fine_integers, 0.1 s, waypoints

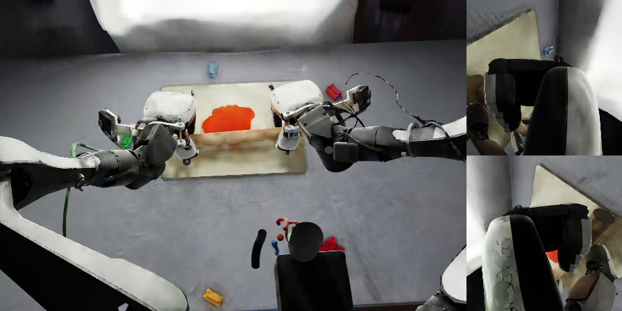R 437 -41 29, -2 61 -79, -100 -1 2, 25, tips 44 95 68, 44 45 74, 27 74 5, 42 71 -8, 54 69 -23. L 432 144 34, 0 -21 -98, 100 0 0, 24, tips 4 -92 79, 2 -40 80, 20 -69 19, 39 -66 14, 58 -65 9. Camera -102 93 1013, 45 -3 -89, -7 -100 0
43727,-4137,2882,-18533,18388,6527,2507,4366,9507,6775,4433,4474,7380,2691,7394,491,4194,7119,-834,5431,6918,-2329,43153,14385,3377,21092,21172,-2264,2389,356,-9154,7948,159,-3977,8017,1981,-6887,1876,3889,-6646,1440,5795,-6461,867

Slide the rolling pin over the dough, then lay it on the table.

46668,-3639,3030,-18974,17974,6634,1055,4367,9507,6774,4433,4472,7380,2691,7394,491,4194,7118,-834,5431,6918,-2329,46534,14897,3417,20776,21475,-2191,1009,357,-9164,7944,158,-3972,8019,1981,-6887,1876,3889,-6646,1440,5795,-6461,868
